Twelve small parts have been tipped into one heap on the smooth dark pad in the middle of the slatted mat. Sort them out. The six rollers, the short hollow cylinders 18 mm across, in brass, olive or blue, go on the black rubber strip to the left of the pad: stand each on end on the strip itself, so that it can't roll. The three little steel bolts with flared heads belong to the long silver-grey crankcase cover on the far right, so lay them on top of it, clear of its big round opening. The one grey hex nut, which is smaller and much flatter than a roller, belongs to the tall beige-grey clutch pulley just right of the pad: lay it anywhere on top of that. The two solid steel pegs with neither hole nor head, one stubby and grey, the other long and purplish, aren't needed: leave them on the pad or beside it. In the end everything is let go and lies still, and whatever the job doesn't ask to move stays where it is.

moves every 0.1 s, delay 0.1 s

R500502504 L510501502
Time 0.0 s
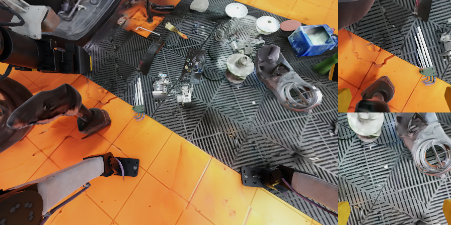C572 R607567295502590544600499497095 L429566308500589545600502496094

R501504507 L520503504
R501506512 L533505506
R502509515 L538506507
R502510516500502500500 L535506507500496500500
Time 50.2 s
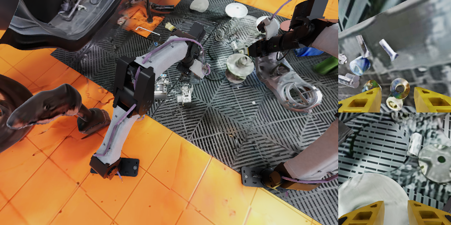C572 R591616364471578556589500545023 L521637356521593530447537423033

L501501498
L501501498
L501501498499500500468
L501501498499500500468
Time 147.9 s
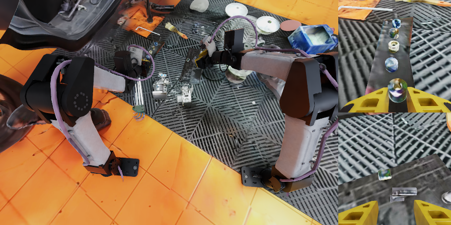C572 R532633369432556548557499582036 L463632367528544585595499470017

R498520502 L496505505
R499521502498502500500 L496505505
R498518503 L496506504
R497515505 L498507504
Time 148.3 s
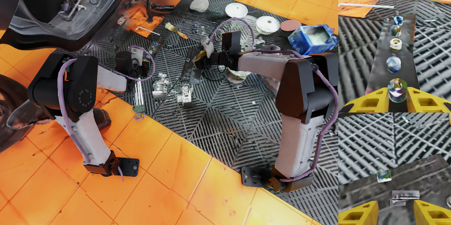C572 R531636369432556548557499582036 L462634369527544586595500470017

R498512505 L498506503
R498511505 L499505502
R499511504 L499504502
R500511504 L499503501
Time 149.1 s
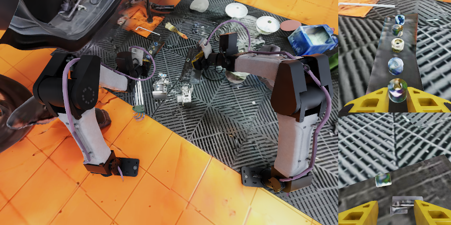C572 R529638370431555548557500582036 L462635371527543586595500470017

R502509502 L498503499
R502507502 L499503499
R502506502 L500503499
R502506502 L500503499
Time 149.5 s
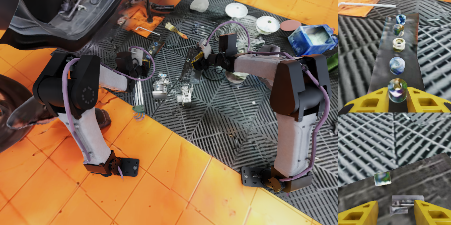C572 R529639370432555548557500582036 L462635371527543586595500470017

R502506502 L500503499
R502505501 L500502499
R502504501
R502504501
R502504501
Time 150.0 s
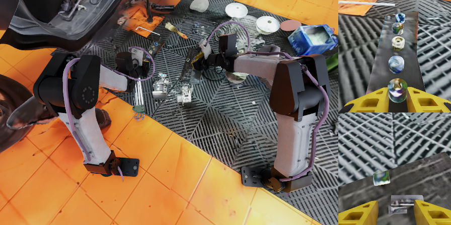C572 R529640371432555548557500582036 L462636370527544586595500470017

R502504501
R501504501
R501503500
R501503500
R500502500
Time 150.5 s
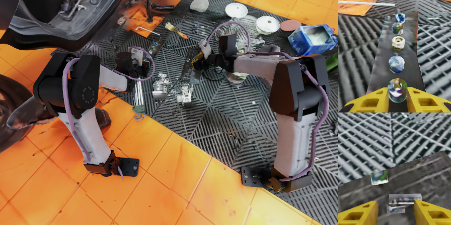C572 R529640371433556548558499581036 L462636370528544586595500469017

R500502499
R500502499
R500502499
R500502499
R500502499
R500502499
R500502499
R500502499
R500502499500500499464
R500502499500500499464
R501502499500500499484
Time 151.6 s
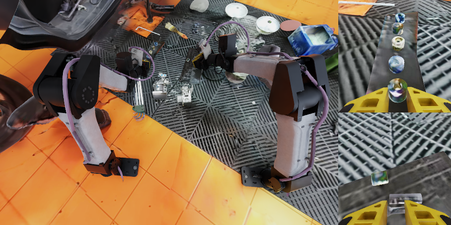C572 R529640371433556549558499581017 L462636370528544586595500469017

R501502499499500500484
R501502499499499500484
R501502499
R501502499
R501502499
R501502499
R501502499
R501502498
R501502498
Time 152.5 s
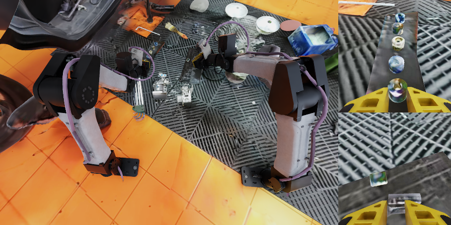C572 R529640371433556549558499581017 L462636370528544586595500469017

R501502498
R501502498
R501502498
R501502498
R501502498
R501502498
R500502498
R500502498
R500502498
R500502498
R500502498
R500502498
R500502498
R500502498
R500502498
R500502498
R500502498
R500502498
R500492500501500500490 L500500500500500500514
R500483501503501501490 L500500500500500500511
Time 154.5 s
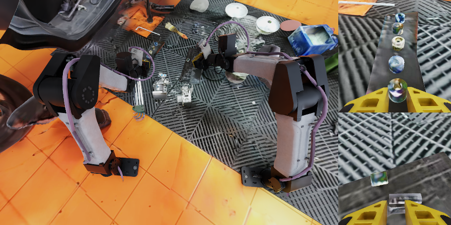C572 R529640371433556548558499582017 L462636370528544586595500469017

R502469503505501501490 L500500500500500500509
R503454505507502502490
R504449506508502502490
R515442510508504501490 L500493501501500500500
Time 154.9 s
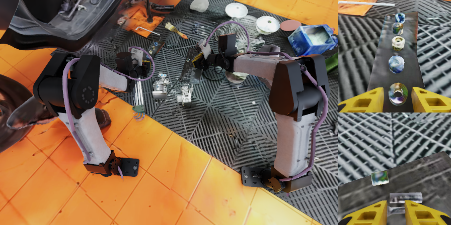C572 R529640371433556548558500582017 L462636370528544586595500469028

R526436514508507500490 L500486502503500500500
R532437517507509500490 L500481502504500500500
R541441519506511498490 L502468505506500499500
R545445519505513497490 L503454507508500497500
